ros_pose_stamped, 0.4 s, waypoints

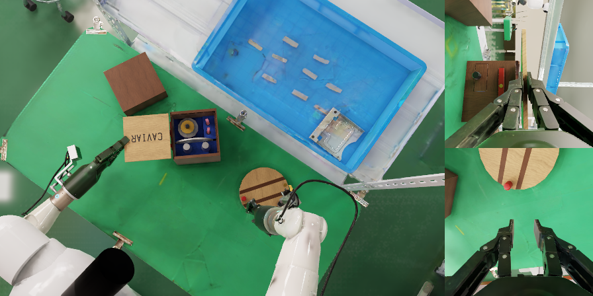R 394 -206 189, -6 20 -98, -33 -93 -17, 29. L 341 262 149, 99 -15 1, -1 1 100, 6. Camera 329 -141 1539, 13 10 -99, 60 -80 0
right_pose: {position: {x: 0.3937, y: -0.2065, z: 0.1892}, orientation: {x: -0.981, y: 0.163, z: 0.045, w: 0.095}}
right_gripper: {position: 0.0287}
left_pose: {position: {x: 0.3412, y: 0.2617, z: 0.1486}, orientation: {x: 0.532, y: 0.458, z: 0.462, w: 0.542}}
left_gripper: {position: 0.0059}

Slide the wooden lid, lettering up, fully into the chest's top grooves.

right_pose: {position: {x: 0.3935, y: -0.2063, z: 0.1891}, orientation: {x: -0.981, y: 0.162, z: 0.045, w: 0.095}}
right_gripper: {position: 0.0295}
left_pose: {position: {x: 0.3383, y: 0.2683, z: 0.1596}, orientation: {x: 0.537, y: 0.463, z: 0.462, w: 0.533}}
left_gripper: {position: 0.0000}
